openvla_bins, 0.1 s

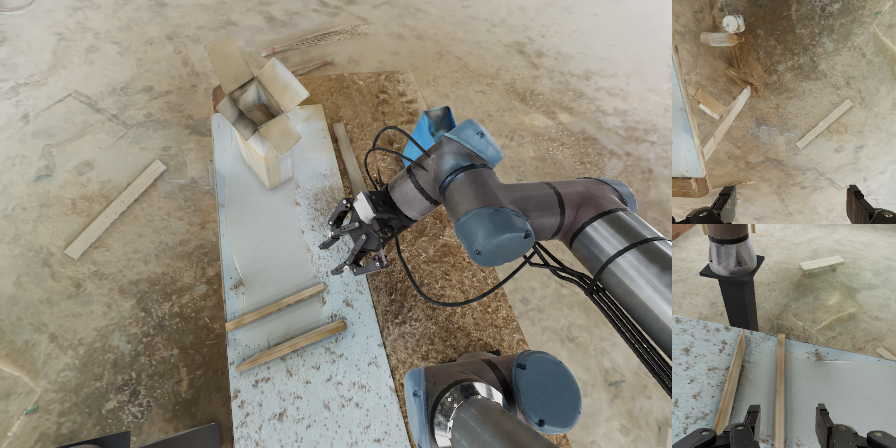R -7 61 627, -65 55 52, -42 -83 36, 47. L -528 -55 354, -17 -4 99, -97 16 -16, 87. Camera 773, 9 -44 -89

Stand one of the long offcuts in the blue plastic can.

124 135 143 128 128 128 138 128 128 128 128 128 128 255
